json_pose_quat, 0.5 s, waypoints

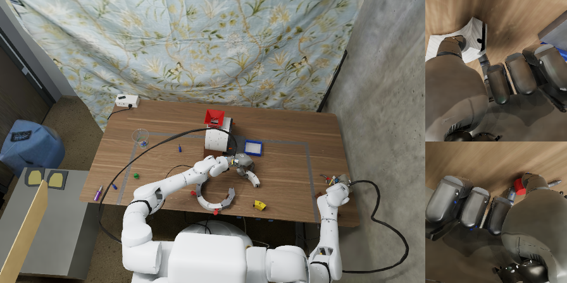R 513 -630 14, 25 22 -94, -30 94 14, 16, tips -33 -159 231, -31 -185 232, -9 -152 134, 12 -153 130, 32 -157 124. L 517 -173 40, -13 -22 -97, 86 -51 0, 21, tips -52 153 226, -52 185 228, -23 155 127, -2 156 126, 18 164 119. Camera -106 5 1329, 54 2 -84, 6 -100 1
{"right": {"position": [0.513, -0.630, 0.014], "rotation": [0.143, -0.140, 0.975, 0.094], "gripper": 0.016, "thumb": [-0.033, -0.159, 0.231], "index": [-0.031, -0.185, 0.232], "middle": [-0.009, -0.152, 0.134], "ring": [0.012, -0.153, 0.130], "little": [0.032, -0.157, 0.124]}, "left": {"position": [0.517, -0.173, 0.040], "rotation": [0.064, 0.862, 0.490, -0.113], "gripper": 0.021, "thumb": [-0.052, 0.153, 0.226], "index": [-0.052, 0.185, 0.228], "middle": [-0.023, 0.155, 0.127], "ring": [-0.002, 0.156, 0.126], "little": [0.018, 0.164, 0.119]}}

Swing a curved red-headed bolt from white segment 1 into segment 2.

{"right": {"position": [0.506, -0.541, 0.047], "rotation": [0.161, -0.227, 0.955, 0.103], "gripper": 0.000}, "left": {"position": [0.497, -0.073, 0.099], "rotation": [0.071, 0.858, 0.496, -0.112], "gripper": 0.000, "middle": [-0.023, 0.155, 0.128]}}
